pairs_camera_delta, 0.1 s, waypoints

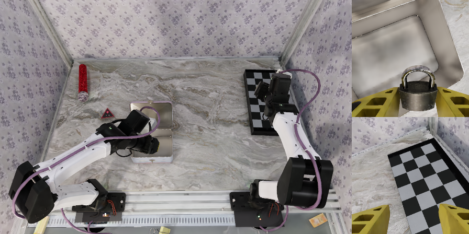R 373 -110 935, 24 -39 89, 92 39 -7, 46. L -98 112 910, 40 24 88, 88 15 -44, 31. Camera 952, -1 -51 -86

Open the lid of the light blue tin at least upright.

R: position x=+30 y=+34 z=+5 rotation rx=-1.9 ry=-1.7 rz=-1.8 grip=+1 | L: position x=+10 y=-21 z=-1 rotation rx=-1.2 ry=-6.8 rz=-6.1 grip=-6
